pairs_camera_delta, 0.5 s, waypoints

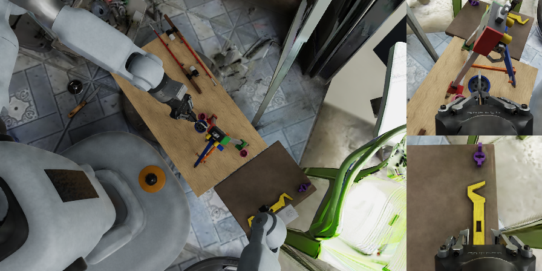R 241 281 1188, 20 6 98, 57 80 -17, 38. L -28 -50 1131, 44 43 79, -48 86 -20, 5. Camera 1424, 0 -21 -98

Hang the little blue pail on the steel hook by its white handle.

R: position x=-1 y=+0 z=+0 rotation rx=+0.3 ry=-0.1 rz=-0.5 grip=+2 | L: position x=+14 y=+9 z=-6 rotation rx=+0.1 ry=-0.4 rz=-0.9 grip=-5
